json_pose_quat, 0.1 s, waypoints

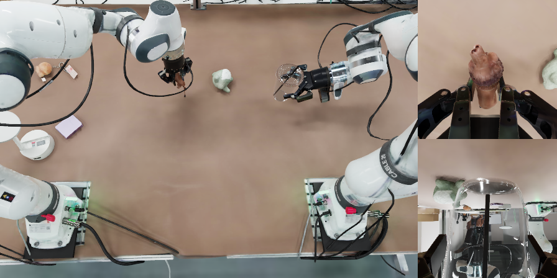R 410 -336 135, -2 93 -37, -100 -1 1, 85. L 456 72 129, 0 -3 -100, 52 -86 2, 31. Camera -157 -17 1035, 37 -2 -93, -3 -100 1
{"right": {"position": [0.410, -0.336, 0.135], "rotation": [0.390, -0.586, 0.586, 0.402], "gripper": 0.085}, "left": {"position": [0.456, 0.072, 0.129], "rotation": [0.013, 0.963, 0.268, -0.004], "gripper": 0.031}}

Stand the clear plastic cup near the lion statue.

{"right": {"position": [0.398, -0.261, 0.135], "rotation": [0.406, -0.570, 0.602, 0.385]}, "left": {"position": [0.525, 0.030, 0.072], "rotation": [0.000, 0.973, 0.230, 0.001], "gripper": 0.000}}
